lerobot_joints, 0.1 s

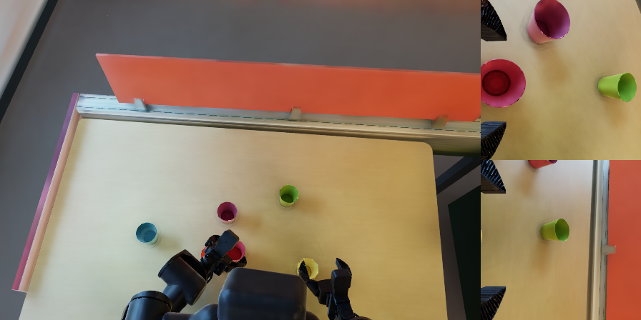R joints 60 -14 -2 -144 -11 23 0, 260 -211 214, 80 16 -58, 16 -99 -4, 105. L joints 17 25 -27 -136 8 70 -2, 292 76 131, 46 -34 -82, -61 -79 -1, 95. Camera 16 43 1495, 41 2 -91, 7 -100 1
{"right_j1.pos": 59.9, "right_j2.pos": -14.0, "right_j3.pos": -2.3, "right_j4.pos": -143.8, "right_j5.pos": -11.2, "right_j6.pos": 23.2, "right_j7.pos": -0.1, "right_grip.pos": 100, "left_j1.pos": 17.1, "left_j2.pos": 24.7, "left_j3.pos": -26.5, "left_j4.pos": -135.6, "left_j5.pos": 8.1, "left_j6.pos": 69.6, "left_j7.pos": -1.8, "left_grip.pos": 90}

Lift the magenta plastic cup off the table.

{"right_j1.pos": 59.9, "right_j2.pos": -14.0, "right_j3.pos": -2.3, "right_j4.pos": -143.8, "right_j5.pos": -11.2, "right_j6.pos": 23.2, "right_j7.pos": -0.1, "right_grip.pos": 100, "left_j1.pos": 14.5, "left_j2.pos": 25.3, "left_j3.pos": -27.8, "left_j4.pos": -134.1, "left_j5.pos": 8.5, "left_j6.pos": 71.1, "left_j7.pos": -3.5, "left_grip.pos": 90}
